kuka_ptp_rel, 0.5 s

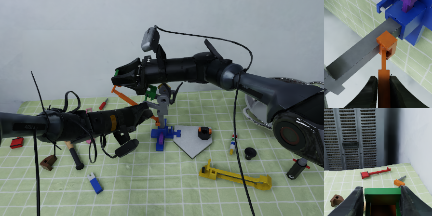R joints 28 135 -116 92 56 -105, 446 144 246, 10 99 -12, 99 -10 1, 29. L joints -13 109 -54 60 -32 84, 434 86 103, 61 -61 -51, 10 70 -71, 10. Camera 13 14 547, 71 4 -70, 0 -100 -7

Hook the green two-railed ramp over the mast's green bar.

R: PTP_REL {A1 0.04, A2 0.74, A3 -0.93, A4 -0.14, A5 -0.05, A6 0.27}
R: GRIP(0.0)
L: GRIP(0.0)
